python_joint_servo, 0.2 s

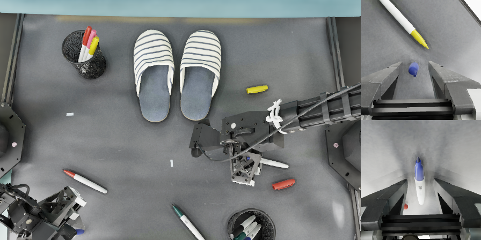R joints 2 17 29 6 68 11, -28 -200 12, -10 -42 -90, 97 -23 1, 33. L joints -39 -5 55 3 12 -2, -204 214 45, -30 -38 -88, -77 64 -1, 32. Camera -159 -21 784, 28 1 -96, 2 -100 -1
right.servo_j([0.029, 0.296, 0.508, 0.113, 1.195, 0.193])
right.gripper.move(0.033)
left.servo_j([-0.689, -0.092, 0.960, 0.047, 0.203, -0.041])
left.gripper.move(0.032)

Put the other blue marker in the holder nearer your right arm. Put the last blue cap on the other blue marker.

right.servo_j([0.029, 0.296, 0.508, 0.113, 1.194, 0.191])
left.servo_j([-0.687, -0.090, 0.966, 0.063, 0.204, -0.066])
left.gripper.move(0.033)
